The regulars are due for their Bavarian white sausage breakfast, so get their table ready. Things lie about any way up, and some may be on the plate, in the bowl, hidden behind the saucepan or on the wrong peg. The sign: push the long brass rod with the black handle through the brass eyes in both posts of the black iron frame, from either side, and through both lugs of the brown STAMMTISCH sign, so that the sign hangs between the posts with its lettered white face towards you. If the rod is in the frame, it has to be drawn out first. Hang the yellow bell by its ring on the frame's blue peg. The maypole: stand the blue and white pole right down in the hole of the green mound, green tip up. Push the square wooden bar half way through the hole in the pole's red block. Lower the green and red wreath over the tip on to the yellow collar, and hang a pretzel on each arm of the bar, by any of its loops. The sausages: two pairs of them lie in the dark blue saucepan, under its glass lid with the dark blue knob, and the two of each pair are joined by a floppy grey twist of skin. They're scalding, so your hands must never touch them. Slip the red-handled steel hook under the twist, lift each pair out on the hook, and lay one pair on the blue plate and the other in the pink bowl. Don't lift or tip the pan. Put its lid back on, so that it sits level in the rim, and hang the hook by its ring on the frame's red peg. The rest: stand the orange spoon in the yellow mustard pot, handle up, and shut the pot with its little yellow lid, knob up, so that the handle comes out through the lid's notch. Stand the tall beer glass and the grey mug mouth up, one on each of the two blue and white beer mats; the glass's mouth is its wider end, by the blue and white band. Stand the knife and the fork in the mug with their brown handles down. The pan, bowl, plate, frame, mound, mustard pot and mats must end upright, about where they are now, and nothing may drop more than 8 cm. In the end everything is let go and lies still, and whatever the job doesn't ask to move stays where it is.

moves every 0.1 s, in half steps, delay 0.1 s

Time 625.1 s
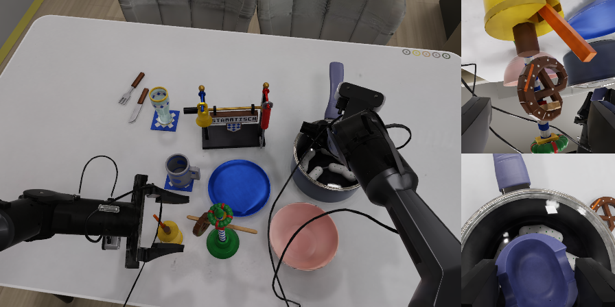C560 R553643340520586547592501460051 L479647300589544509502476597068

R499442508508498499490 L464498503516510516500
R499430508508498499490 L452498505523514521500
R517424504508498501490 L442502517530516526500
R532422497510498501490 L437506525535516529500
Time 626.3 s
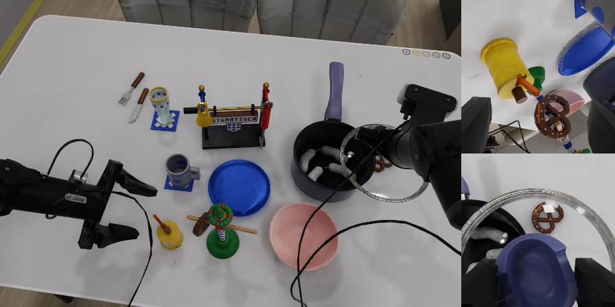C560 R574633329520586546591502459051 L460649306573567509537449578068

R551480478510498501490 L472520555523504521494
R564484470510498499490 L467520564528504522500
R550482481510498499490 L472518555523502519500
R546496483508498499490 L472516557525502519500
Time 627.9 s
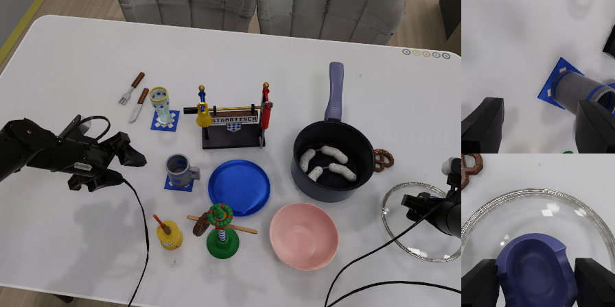C560 R596655309519589542592499460051 L448656332549583526575445536049

R507504517506502501490 L463486617556514540495
R505500518506502501490 L463482617556514540500
R504498516506502501490 L463476619558514540494
R504498516506502501490 L463470621558516540500
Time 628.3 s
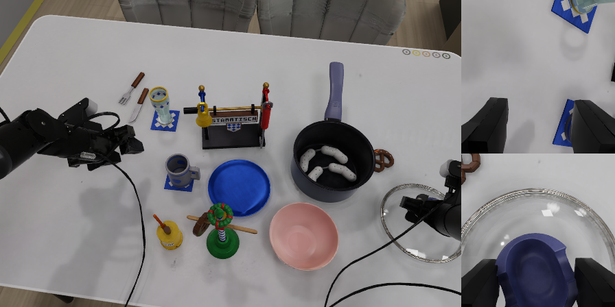C560 R597657309519589542592499460051 L445659343538585536587453517043

R504498516506502501490 L463464623560516540500
R504498516506502501490 L464458625561516542500
R504498514506500501490 L464452627563516541500
R504496512 L468446624562514539500
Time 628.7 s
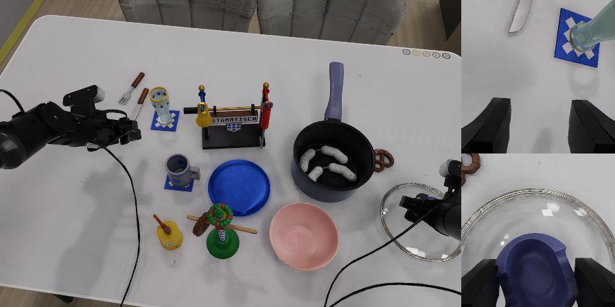C560 R597657310519588543592499460051 L441661355530584546594467499040

R501496508 L473442603555510530500
R501496506 L476438595553508529500
R501496504 L477436592552506527500
R500496502 L478432594552506527500
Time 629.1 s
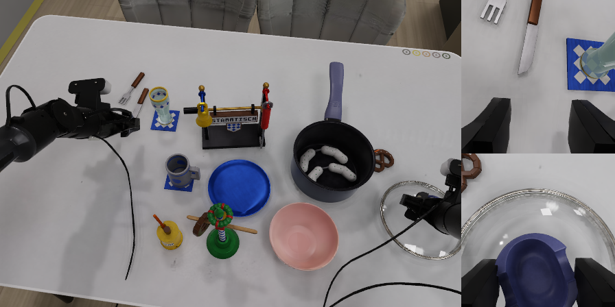C560 R597657311519588544591501460051 L439662363525581553597479486040

L480430584548504521500
L481426580547502519500
L483426577547502519500
L483424577547502519500
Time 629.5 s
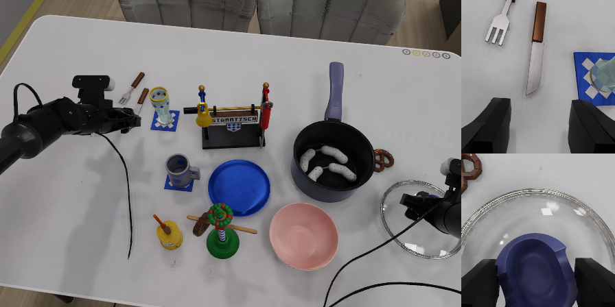C560 R597657311519588544592501460051 L438663368522579557597487481040

L485424577547502517500
L486420571544502514500
L486420571544500514500
L486420571544498514500
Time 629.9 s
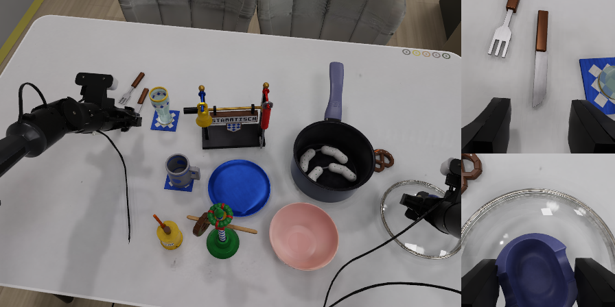C560 R597657311519588544592501460051 L437664370520578559597492477040

L486418569544498512500
L488418567544498512500
L489416564544498510500
L489414562542496508500
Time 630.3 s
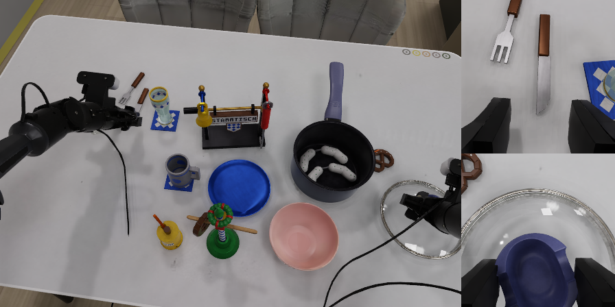C560 R597657311519588544592501460051 L437665372519578560597495475040

L489414560542496508500
L490414558541496506500
L490416558541496506500
L489422552537496507500
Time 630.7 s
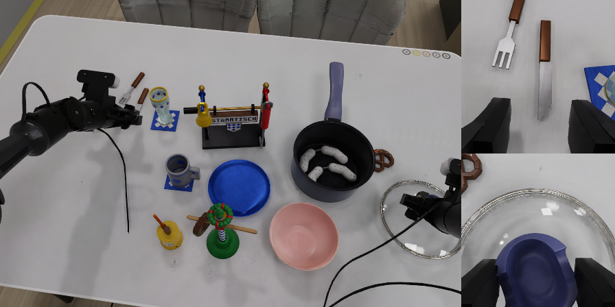C560 R597657311519588544592501460051 L437664373519576562597497475040

L490432544531494504500
L491448534525494502500
L491466524518496501500
L492480517512496500500
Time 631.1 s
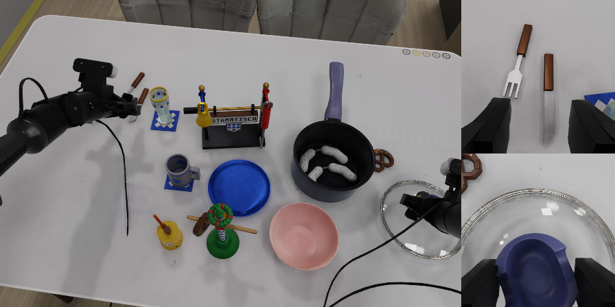C560 R597657311519588544592501460051 L436657378517569570597501475040

L494488511508498501500
L495494505
L496498503
hold
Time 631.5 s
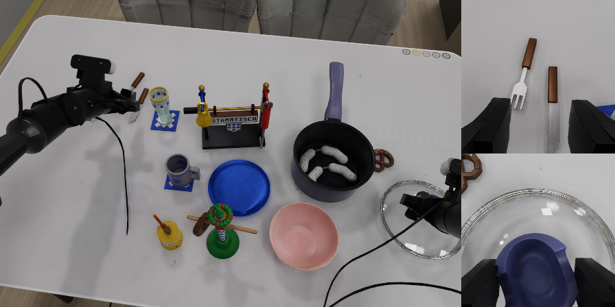C560 R597657311519588544592501460051 L436655380516566573597503476040

hold
hold
hold
R500502500504502499490
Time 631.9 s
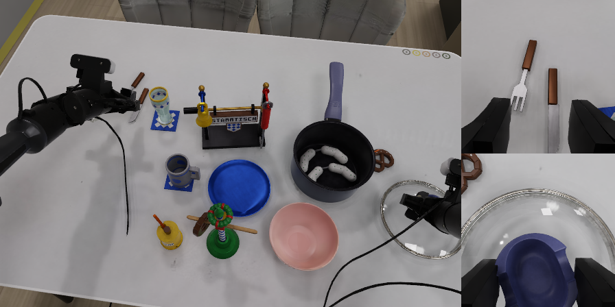C560 R597657311519588544592501460051 L436655380516566574597503476040

R502506500508502501490
R502510498512502502490
R501514494512502502490
R499518494508500501490
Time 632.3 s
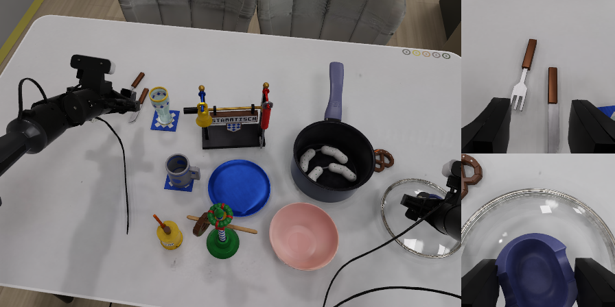C560 R597658311519586548591503459051 L436655380516566573597503476040

R497518496
R497520496
R499522496
R499524496
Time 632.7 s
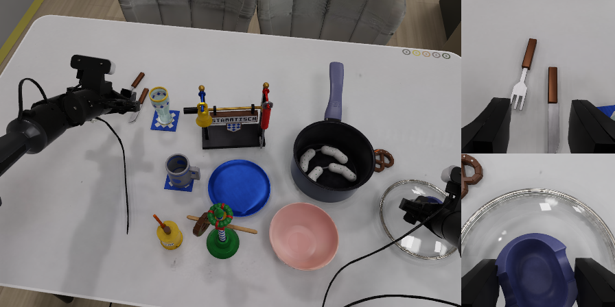C560 R597659311519584551591504460051 L436655380516566573597503476040

R499526496
R499526496
R497522496
R499518496
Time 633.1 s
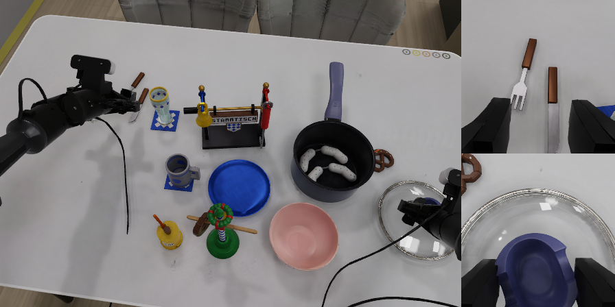C560 R597661311519583552591504460051 L436655380516566573597503476040

R497516496
R497514496
R497514496
R497514496
R497512496
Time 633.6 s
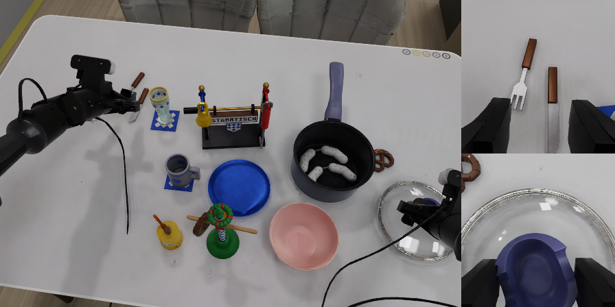C560 R597661311519583552591504460051 L436655380516566573597503476040

R497510496
R497510496
R497508496
R497508496
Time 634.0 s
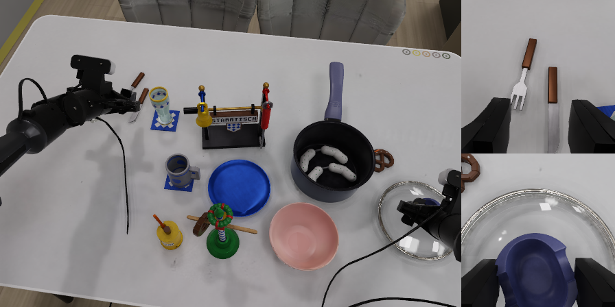C560 R598662311519583552591504460051 L436655380516566573597503476040

R497508496
R497508496
R497506496
R497506496
R497506496
R497506496
R497506496
R497506496
R497504496
R497504496
R497504496
R499504496
R499504496
R499504496
R499504496498500500516 L503514492494500499500
R499504496498500500516 L506532483488500500500
R500502498498500500513 L510550472480502499500
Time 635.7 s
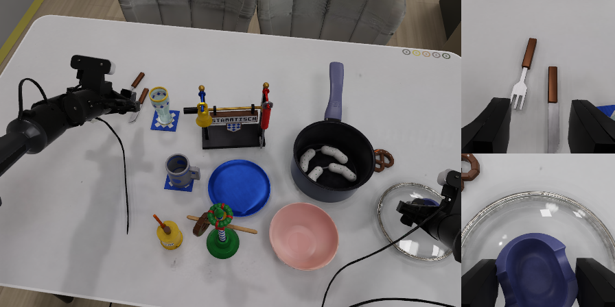C560 R597663310519584551591504460059 L436655379516566573597502476040

R503488506 L511566462474504500500
R500472498 L515568461472504500500
R497460490 L515566465474504500500
R493448483 L512556484482502501500
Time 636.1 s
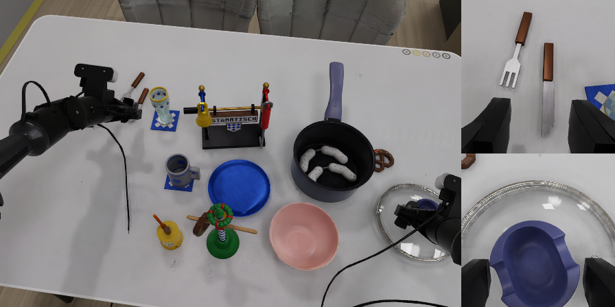C560 R597663309518585550591504459066 L437661375517573566597499476040

R493448477 L510546501490502501500
R493456477 L510538511494502501500
R496468484 L510526511
R499482492 L508522513
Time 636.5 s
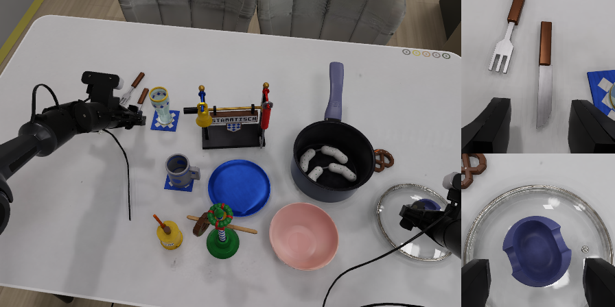C560 R595656306518584551591504460066 L438667375517576563597498476040

R501488496 L510522513
R504492497 L510524513
R502492500 L510524513
R504492499 L508522513
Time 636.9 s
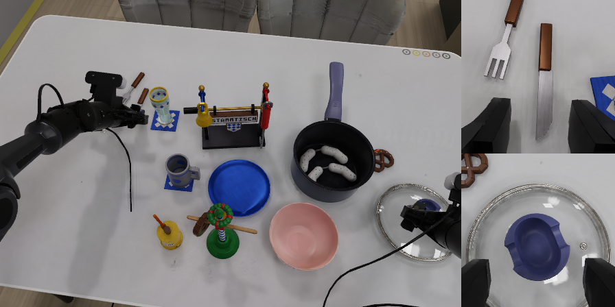C560 R595655305518584551591504460066 L438669377517576563597498476040

R504492499 L507518509
R502494500 L507516507
R502496500 L507518507
L507514505
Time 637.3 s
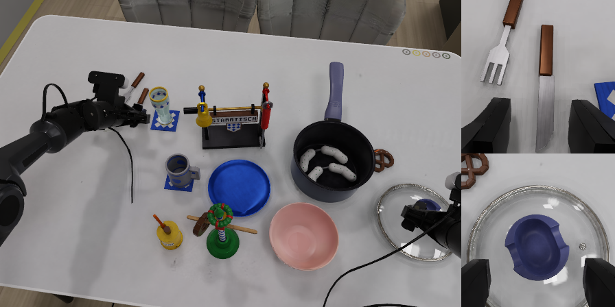C560 R595655305519584551591504460066 L439671379517576563597498476040

L506512501
L506510499
L506508499
L506508499
L506508499
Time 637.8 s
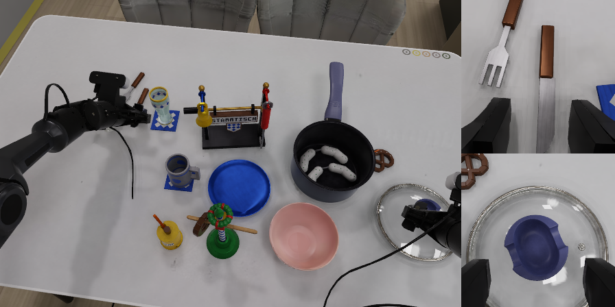C560 R595654305519584551592504460066 L439672380517576563597498476040

L504508497498502500461
L503506495498502500461
L502504498498500500477
L502502498498500500489
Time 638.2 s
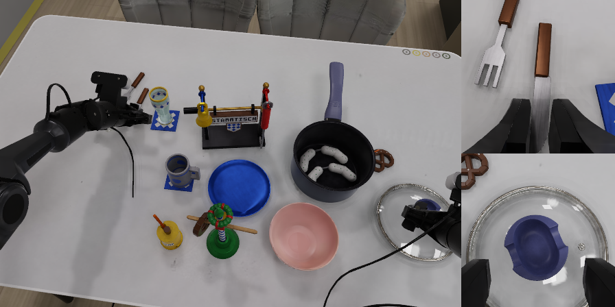C560 R595654305519584551591504460066 L439672379517576562597498475012

L502502498500500500489
L500502498500500500489
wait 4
L500490500
L500476500
L500464498
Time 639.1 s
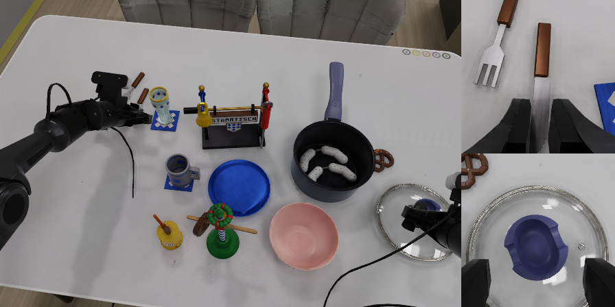C560 R595654305519584551591504460066 L439672379517576562597498475012

L500452498
L499454494499498494490
L501458490499494490490
L500460476494488485490
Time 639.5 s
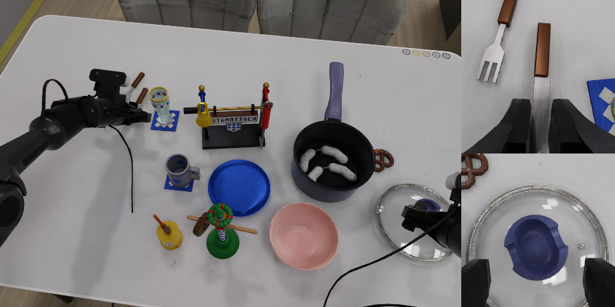C560 R595654305519584551591504460066 L440669378518578560597496476012

L500462462487484480490
L501460451480478473490
L502456447475474467490
L502454447473470466490
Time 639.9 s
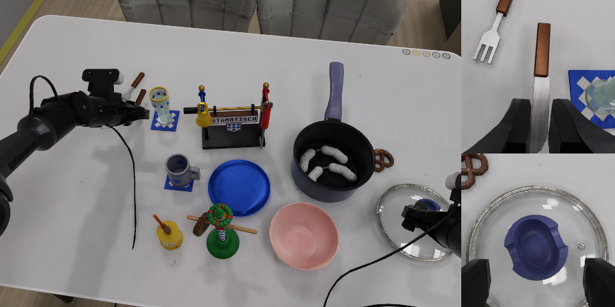C560 R595654305519584551591504460066 L441663372522580556598485484012

L503454449473470466490
L507456452471470466490
L511460454471468466490
L513462454469468466490
